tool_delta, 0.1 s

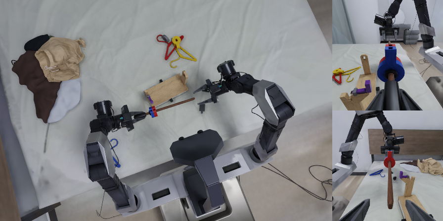R 148 1022 215, -86 40 -30, -33 1 95, 52. L -114 1041 134, 84 47 27, 31 -1 -95, 20. Camera 1302, 0 99 15, 100 0 0

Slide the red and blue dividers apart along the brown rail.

R526510508502492501521 L500500500500500500480
